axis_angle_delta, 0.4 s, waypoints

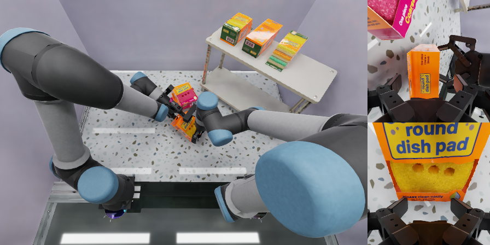R 270 -74 43, 0 0 -100, 84 -55 0, 72. L 337 22 81, -48 -73 -49, -28 -41 87, 85. Camera -104 15 852, 48 0 -88, 0 -100 0

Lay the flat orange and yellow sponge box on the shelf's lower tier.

right position: 0.0 0.0 0.0; gripper: 7.2
left position: 0.0 0.0 -0.1; rotation: 0.07 0.87 -0.49 0.4; gripper: 4.4
